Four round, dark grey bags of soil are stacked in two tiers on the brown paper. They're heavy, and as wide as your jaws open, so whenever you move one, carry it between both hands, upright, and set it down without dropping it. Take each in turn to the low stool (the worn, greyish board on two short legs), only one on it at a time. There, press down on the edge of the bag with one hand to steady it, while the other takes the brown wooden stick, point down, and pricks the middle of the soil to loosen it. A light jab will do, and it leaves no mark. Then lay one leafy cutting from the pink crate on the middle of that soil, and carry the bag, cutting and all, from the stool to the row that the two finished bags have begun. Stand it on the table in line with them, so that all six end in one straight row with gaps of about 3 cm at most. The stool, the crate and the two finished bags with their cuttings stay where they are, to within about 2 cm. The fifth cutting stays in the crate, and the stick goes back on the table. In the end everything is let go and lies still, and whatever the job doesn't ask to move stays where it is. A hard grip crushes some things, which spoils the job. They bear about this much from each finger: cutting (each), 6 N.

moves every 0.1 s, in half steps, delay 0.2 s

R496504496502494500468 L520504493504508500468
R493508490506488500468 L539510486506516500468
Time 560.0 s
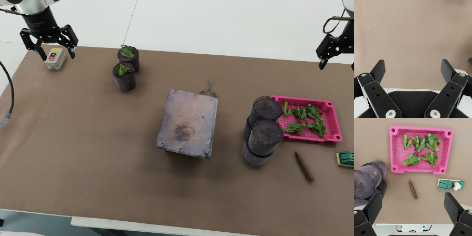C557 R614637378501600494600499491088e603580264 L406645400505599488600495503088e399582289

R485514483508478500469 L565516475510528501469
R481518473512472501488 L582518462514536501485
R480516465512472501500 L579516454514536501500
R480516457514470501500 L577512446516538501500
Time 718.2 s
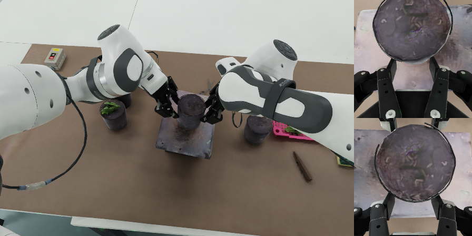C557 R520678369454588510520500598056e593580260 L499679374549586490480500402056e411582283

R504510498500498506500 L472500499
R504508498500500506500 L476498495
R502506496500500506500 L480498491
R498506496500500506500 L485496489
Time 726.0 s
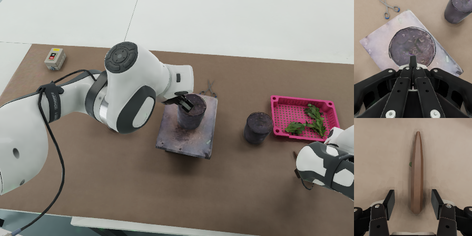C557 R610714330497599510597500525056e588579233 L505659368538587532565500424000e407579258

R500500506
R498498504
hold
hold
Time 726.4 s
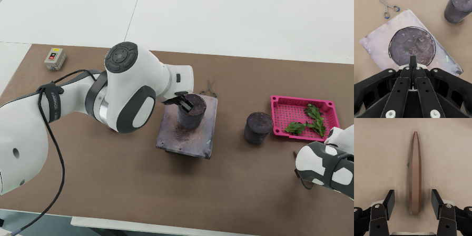C557 R611715330497599510597500524056e588579234 L505659367538587532565500424000e407579258

hold
hold
hold
R500500498498500500460
R500500498498500500460
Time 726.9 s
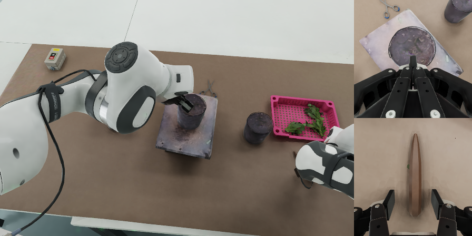C557 R610715330497599510597500524056e588579234 L505659367538587532565500424000e407579258

R500500498498500500460
R500500498498500500463
R500500498498500500481
R500500500500500500483
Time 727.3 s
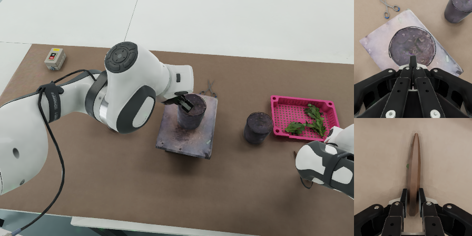C557 R610715330497599510597500524017e588579234 L505659368538587532565500424000e407579258

R500500500500500500483
R500500500500500500483
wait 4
R500474500
R500450500
R494422504494504498490
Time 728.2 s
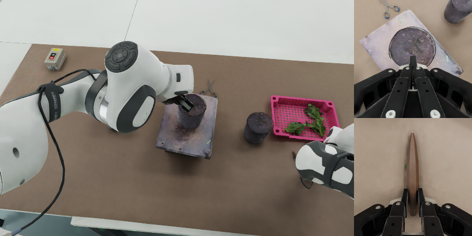C557 R610715330497600509597500524017e588579233 L506659368538587532565500424000e407579259

R492400504492510496490
R488388503488514493490
R482388505484518493490
R474394507480520493490
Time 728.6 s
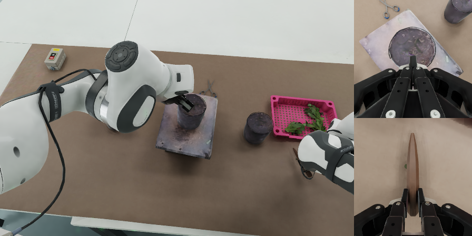C557 R608704332497600503598502521017e585580230 L506659368538587532565500424000e407579259

R472404508480522493490
R467408512478522495490
R467410514476522497490
R465414516476522499490
